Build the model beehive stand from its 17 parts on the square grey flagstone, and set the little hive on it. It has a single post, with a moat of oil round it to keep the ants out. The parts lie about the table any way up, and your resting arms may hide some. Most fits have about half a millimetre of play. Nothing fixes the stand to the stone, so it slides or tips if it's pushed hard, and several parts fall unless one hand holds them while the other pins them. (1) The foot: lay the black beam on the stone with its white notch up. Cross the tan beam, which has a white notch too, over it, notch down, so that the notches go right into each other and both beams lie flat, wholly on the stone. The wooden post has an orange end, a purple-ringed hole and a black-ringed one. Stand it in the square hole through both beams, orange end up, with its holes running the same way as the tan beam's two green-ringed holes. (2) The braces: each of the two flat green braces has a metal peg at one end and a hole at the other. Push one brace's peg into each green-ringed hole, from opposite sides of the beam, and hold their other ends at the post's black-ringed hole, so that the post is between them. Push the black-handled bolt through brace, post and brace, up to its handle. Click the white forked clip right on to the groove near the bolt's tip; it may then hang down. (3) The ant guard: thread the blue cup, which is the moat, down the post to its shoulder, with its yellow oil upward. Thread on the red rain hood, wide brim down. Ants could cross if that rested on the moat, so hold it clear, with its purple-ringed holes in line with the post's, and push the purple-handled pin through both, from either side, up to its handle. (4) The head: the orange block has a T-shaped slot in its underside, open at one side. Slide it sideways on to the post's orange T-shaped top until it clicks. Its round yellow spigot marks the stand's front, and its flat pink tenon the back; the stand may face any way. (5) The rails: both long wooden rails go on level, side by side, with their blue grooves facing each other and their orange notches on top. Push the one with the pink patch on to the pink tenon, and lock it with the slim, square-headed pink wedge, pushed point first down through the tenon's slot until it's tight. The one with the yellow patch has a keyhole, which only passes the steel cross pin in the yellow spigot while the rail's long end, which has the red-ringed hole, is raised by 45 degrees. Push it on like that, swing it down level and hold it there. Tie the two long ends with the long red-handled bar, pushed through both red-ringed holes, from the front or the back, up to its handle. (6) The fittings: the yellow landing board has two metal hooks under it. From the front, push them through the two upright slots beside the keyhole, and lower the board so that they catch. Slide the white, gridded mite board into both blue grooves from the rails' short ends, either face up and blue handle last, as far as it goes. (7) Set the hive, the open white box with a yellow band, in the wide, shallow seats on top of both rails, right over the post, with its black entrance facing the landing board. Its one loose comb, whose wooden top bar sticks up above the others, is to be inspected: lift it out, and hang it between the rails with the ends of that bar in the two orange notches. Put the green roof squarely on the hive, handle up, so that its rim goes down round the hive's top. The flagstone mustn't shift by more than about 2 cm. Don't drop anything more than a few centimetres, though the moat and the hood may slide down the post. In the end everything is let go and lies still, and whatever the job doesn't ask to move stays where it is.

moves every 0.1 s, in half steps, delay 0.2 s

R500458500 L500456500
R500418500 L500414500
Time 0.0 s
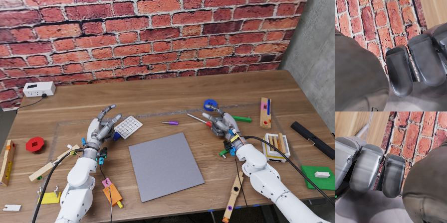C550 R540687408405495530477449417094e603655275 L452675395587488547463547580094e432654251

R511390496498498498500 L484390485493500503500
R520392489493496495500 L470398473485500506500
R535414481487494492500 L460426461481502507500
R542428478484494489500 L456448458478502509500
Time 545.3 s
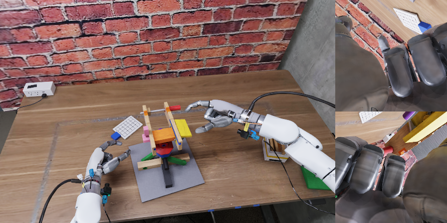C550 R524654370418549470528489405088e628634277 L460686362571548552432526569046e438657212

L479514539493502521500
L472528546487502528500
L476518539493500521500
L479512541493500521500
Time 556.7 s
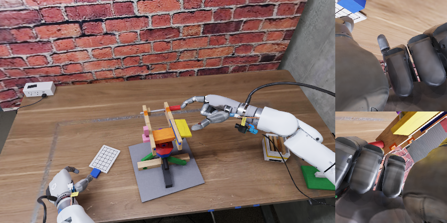C550 R519646369423557470532493405088e629631280 L421698340516589543406501533041e431651205

R436456480521484481460 L436442480
R446468483517486484482 L448454483
R446472481516486486500 L448454483
R446480483519486485500 L446452483
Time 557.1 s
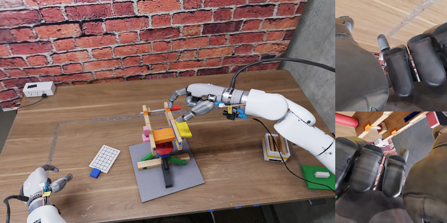C550 R507637366436572473541502409046e626627290 L408687336516589543406501533041e425645200

R448482483516486486500 L448454483
R438486480519484483500 L469472491
R430492481524484478500 L490490496
R421498473524480478500
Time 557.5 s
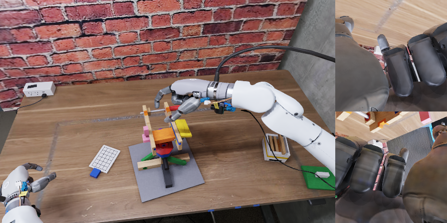C550 R497633364447582477550508414046e620626299 L398678333515589543406501533041e422640196

R421506473524480478500
R452508482514488486500
R454514482514488488500
R446528485519486481500
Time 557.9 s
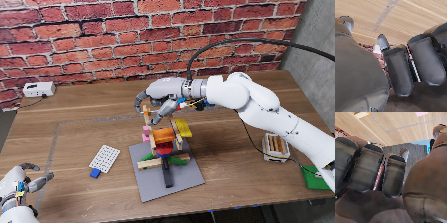C550 R484634360462592486561513422046e610623309 L398678332515589543406500533041e422640196

R451520480512486486500
R454526482512488486500
R451538490519488483500
R451536480515486484500
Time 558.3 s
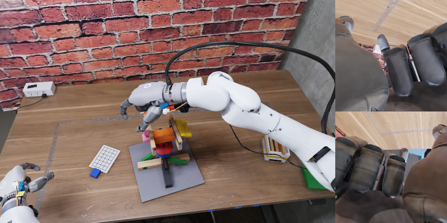C550 R475638357473596493568515428046e603622314 L398678333515589543406500533041e422640196

R455542480513488484500
R454548486515488484500
R451550480515486484500
R454554484515488484500
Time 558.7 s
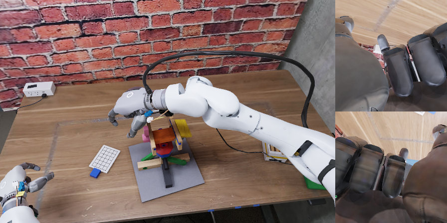C550 R466645355484599503575515436046e594621319 L398678333515589543406500533041e422640196

R454558484515488484500
R454562482515488484500
R472540487510492489500
R471540489508492489500
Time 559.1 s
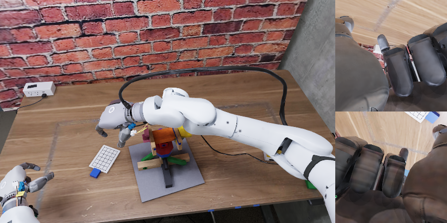C550 R456656353494599513582513444046e584620321 L398678333515589543406500533041e422640196

R465550492512492488500
R456564483512490486500
R474544488508492491500
R477544492508492491500
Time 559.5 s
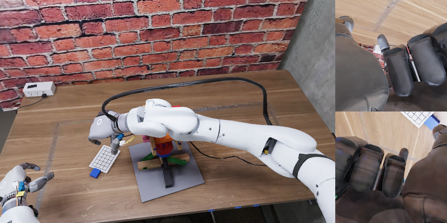C550 R450665351501598521586510449046e576620322 L398678333515589543406500533041e422640196

R470554495512492490500
R462568484512490486500
R478546488508494491500
R479546493507494493500
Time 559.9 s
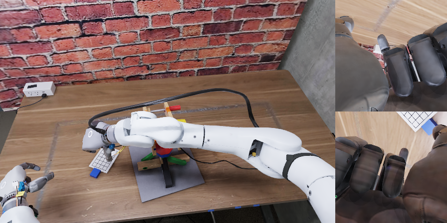C550 R444674349506596528589508455046e568620321 L398678333515589543406500533041e422640196

R472556496509494491500
R466570484510492487500
R481548491508494491500
R487544494505496493500
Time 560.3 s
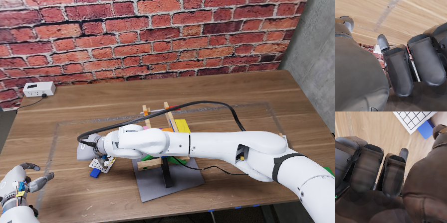C550 R438684348510593535591505459046e560621320 L398678333515589543406500533041e422640196

R486544498505496493500
R483546491505494495500
R487542494505496495500
R493532495
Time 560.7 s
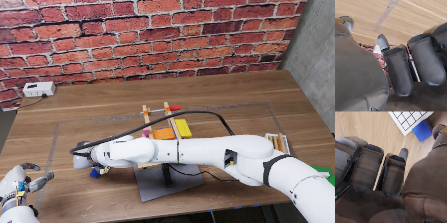C550 R435693347513591539593503463046e553622317 L398678333515589543406500533041e422640196

R491524492503498496500
R493522495
R493520493
R495520493500498498500
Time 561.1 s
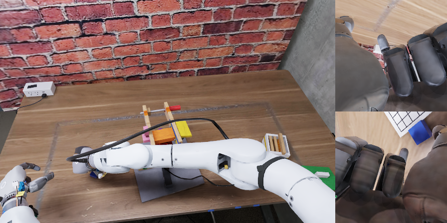C550 R433698347515590542593501464046e549623315 L398678333515589543406500533041e422640196

R495518495
R493518493502498498500
R495514495
R497510493
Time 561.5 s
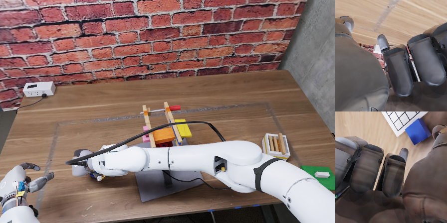C550 R432701346516589543593500464046e547623314 L398678333515589543406500533041e422640196

R498504498
R498502498
R499502496
R499502496
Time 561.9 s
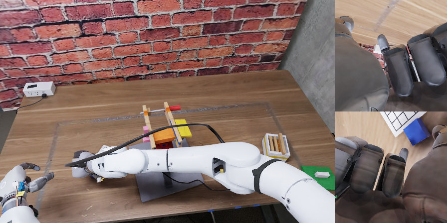C550 R432703346516589543594500465046e546624313 L398678333515589543406500533041e422640196

R499502496
R497502495
R497502495
R499502496
R499502496
R499502496
R499502496
R499502496
R497502495
R499500496
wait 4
R496512512500500498500
R492522523
R492524525499500496500
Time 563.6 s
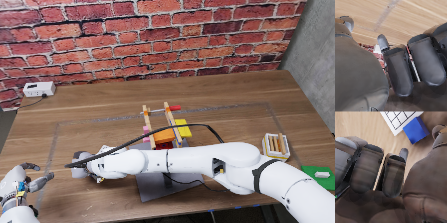C550 R431703346516589543594500465046e545624313 L398678333515589543406500533041e422640196

R497516520
R499510516
R502512512
R500512510
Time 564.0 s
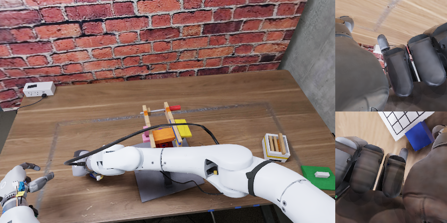C550 R430707349518589543594498465046e541623311 L398678333515589543406500533041e422640196

R499510506
R501512504500498500492
R501514504500498500492
R503514505
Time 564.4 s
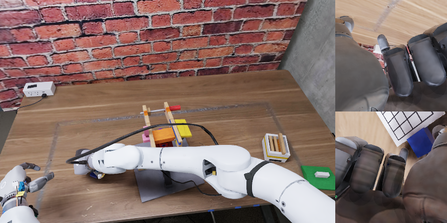C550 R430709351517589543594498465045e540623310 L398678333515589543406500533041e422640196

R500508502500500500462
R500504500500500500461
R500502498500500500475
R500502498500500500475
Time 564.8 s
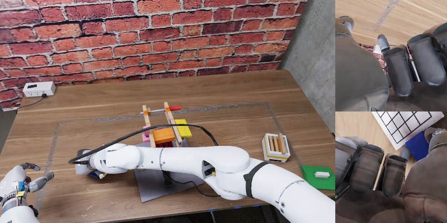C550 R431711352517589543594499465028e539623310 L398678333515589543406500533041e422640196

R500502498500500500475
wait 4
R505472497 L518520487497506491517
R507444495 L537538472497512483517
R500418498500496502490 L541552460495514479509
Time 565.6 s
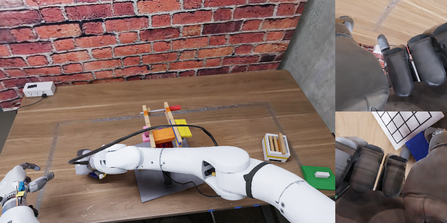C550 R431710352518588543594498465028e540623310 L399678333517589543406501534045e423640195

R492436501 L519538469496506487500
R502440498 L523532473498506488500
R515434492502496500490 L540532476499510482500
R515418492502494502490 L550544470498512477500
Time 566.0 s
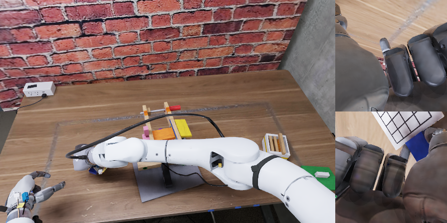C550 R433700351517589543594498467028e545620315 L407685327530587539410513542057e426638189

R503440494501496504490 L526530480498506486500
R507444493502496502490 L528526480498506486500
R520436489500494502490 L542524478499510482500
R522420491502492502490 L553532472498510477500
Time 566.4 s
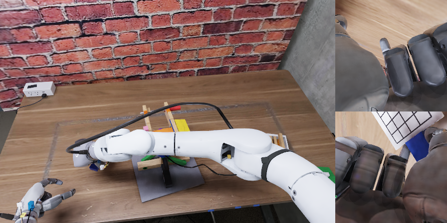C550 R436689349516589543595498469028e552617319 L415691324544582536416524548057e429637184

R511442498 L530522480498506488500
R509444491502496502490 L531520483498506486500
R522438487500494502490 L546518479499508480500
R526424488502492502490 L555524474500510476500
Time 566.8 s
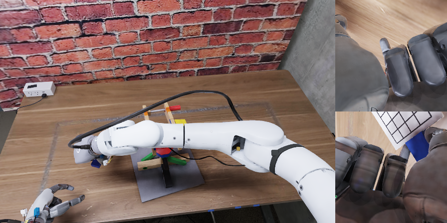C550 R441679347515589544596498472028e558614323 L424695320556576533423534553057e431636182

R513444494 L533518481500506486500
R513446492502494502490 L531516483498504486500
R527440486500494502490 L544510481499506480500
R532426489502494502490 L556512477500508476500
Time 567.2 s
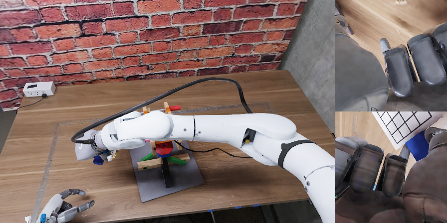C550 R445669344513589544597498476028e563610325 L433697317567568529431543558057e433636180

R515446492502494502490 L533512485501504484500
R518448491502494502490 L531508487501504484500
R531442487500492502490 L541504484501506480500
R535428485502492502490 L552502482500508476500
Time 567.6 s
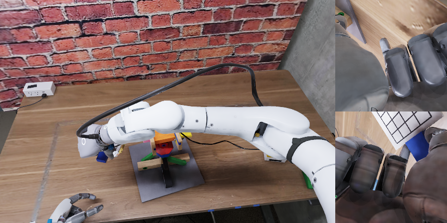C550 R451659342511589544598498479028e569606327 L442698314577558526440551561057e435636179

R519448493504494503490 L531506487499504484500
R522452489504494503490 L528502488501504484500
R535448481500492502490 L538496488502504478500
R542434480502490502490 L547494485502504474500
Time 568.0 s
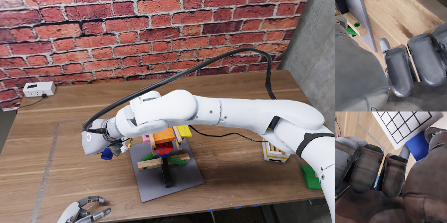C550 R457650339509589544599498484028e575603328 L450698311585547523450558564057e437637178

R524452492504494503490 L530498491501502484500
R526458488504492503490 L528496492501502484500
R542458478500490500490 L534488493502504478500
R552446478502488502490 L542486493502504474500
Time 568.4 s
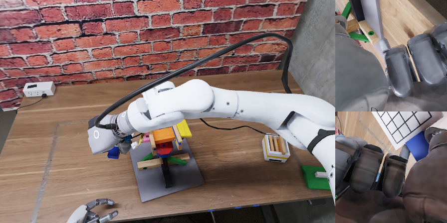C550 R464642335506589545599499489028e582599329 L457696309591534521461564566057e439638178

R530460489504492503490 L525494496501502484500
R533470485502492502490 L523490496501500484500
R549474473500488502490 L529482497502500478500
R561468471502488502490 L537480496502502474500
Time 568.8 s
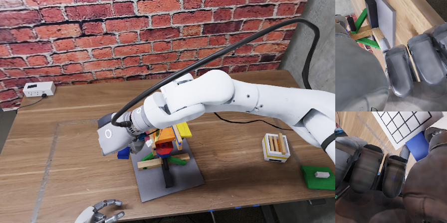C550 R472635331503589545600499495028e590596328 L463693307596521519472568568057e441639178

R535476481502492502490 L522490500503500484500
R535490481502490502490 L520488503503500484500
R551500474500488502490 L526480502502500478500e506506503
R564504468500486500490e562512469 L532474503502500474500e510506504
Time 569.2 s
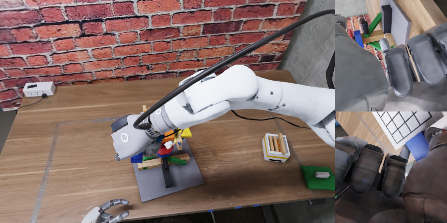C550 R482632327500589545600499502028e599594325 L469690307598507519482570569057e443640178

R538500478502492502490e535512481 L520486501501500484500
R534512479502492502490 L517486505501498484500
R547524475500490502490 L519478507502496478500
R557532471500488500490 L525474508500498474500
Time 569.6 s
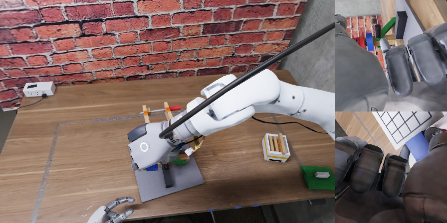C550 R492633322496589545600499509028e609596321 L473685307598493519492571570057e445642179

R535518481500492500490 L515486505499498484500
R529526482500492502490 L515484508501498484500
R533540481500492502490 L518474513502496476500
R544552477498492500490 L522472516500496474500
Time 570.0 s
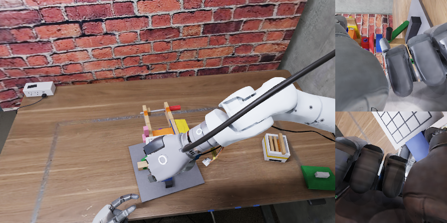C550 R501639318493589544599499516028e617598314 L477681309596479521500571570057e448643179

R536550477498492502490 L523468520499492469500
R531550483498492502490 L524458526500490464500
R514532500 L525454534500488462500
R501514518 L524456538498488461500
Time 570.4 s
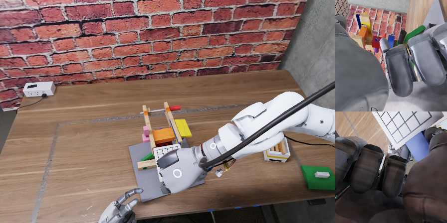C550 R508648314490589544598500521028e624601308 L480674312588460525511570571057e453646180

R495502519 L526456541498486463500
R497498508 L524462540497486467500
R496496499 L518474529498490477500
R496496499 L517480523498494486500
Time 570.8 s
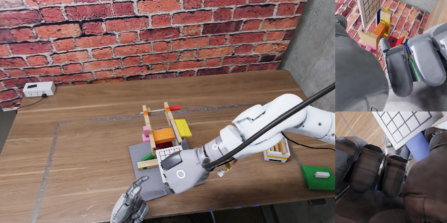C550 R509652316490590543597500522028e625603306 L484666319573440533522566572057e462648182

R498498500 L517482521498494488500
R498498502 L517482521498494488500
R498496502 L516484517500496490500
R498496502 L512488514499496492500
